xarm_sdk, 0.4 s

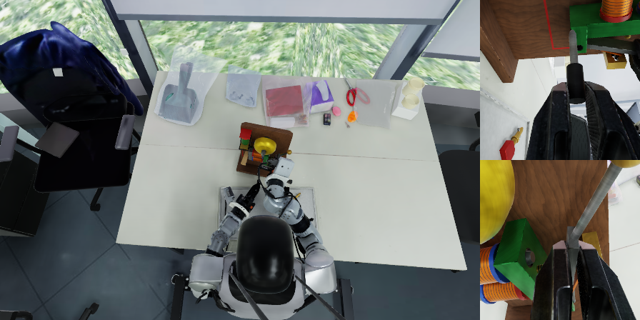R 368 -53 180, 95 -10 -30, -18 -95 -25, 6. L 292 8 104, 85 -53 -3, -3 -10 99, 12. Camera -33 51 1038, 41 2 -91, 4 -100 -1
right.set_servo_cartesian([368.1, -52.9, 179.6, -139.4, -66.9, -48.8])
right.set_gripper_position(60)
left.set_servo_cartesian([291.6, 7.9, 103.9, 92.0, -5.8, 57.7])
left.set_gripper_position(116)

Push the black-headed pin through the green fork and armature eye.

right.set_servo_cartesian([369.1, -50.6, 179.5, -139.3, -66.6, -48.7])
right.set_gripper_position(0)
left.set_servo_cartesian([291.6, 7.9, 103.8, 92.0, -5.8, 57.7])
left.set_gripper_position(0)
